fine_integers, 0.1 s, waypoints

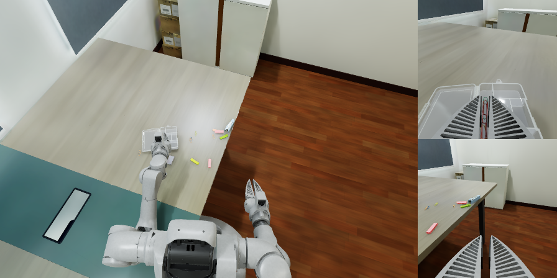R 358 -240 104, 91 6 -41, 7 -100 0, 12. L 642 237 40, 85 14 -50, 16 -99 0, 12. Camera -126 -36 1244, 53 1 -85, 5 -100 2
35825,-23957,10406,-26076,-846,-16844,1217,64237,23656,4022,-26504,-2198,-15229,1239

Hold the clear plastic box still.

35795,-23954,10390,-26108,-1008,-16758,1270,64311,23598,4285,-26484,-2215,-15274,1174
